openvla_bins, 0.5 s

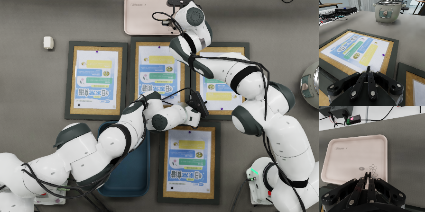R 61 -417 1271, -21 -23 95, 98 -3 21, 9. L 224 -15 1248, 65 -23 72, 42 91 -8, 0. Camera 1267, 0 -9 -100

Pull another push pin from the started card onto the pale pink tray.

128 129 141 128 128 128 0 128 128 128 128 128 128 1
